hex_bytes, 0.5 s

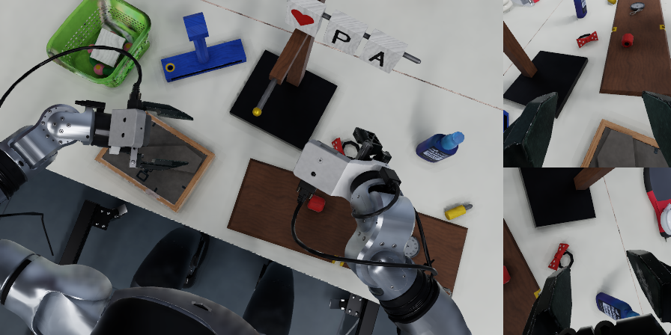R 140 650 155, -5 75 66, 34 -61 71, 49. L -103 695 178, 93 37 -3, -10 16 -98, 63. Camera 833, 0 98 19, 100 0 0

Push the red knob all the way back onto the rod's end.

725553951B8E80D95E6A9800800800800800800373
